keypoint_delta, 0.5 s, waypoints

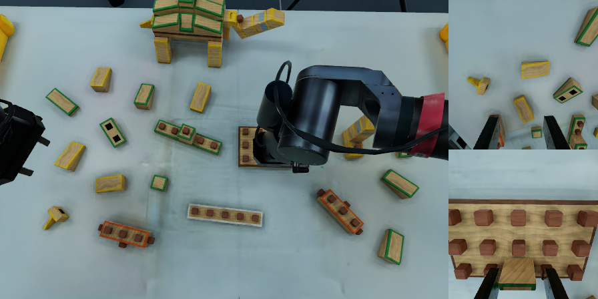R 120 583 161, 0 100 3, 100 0 -1, 46. L -331 471 130, 0 100 0, 36 0 93, 47. Camera 623, 1 96 29, 100 -1 0

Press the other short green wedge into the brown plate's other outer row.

R516465519499500514507499500 L500500500501500504498500496
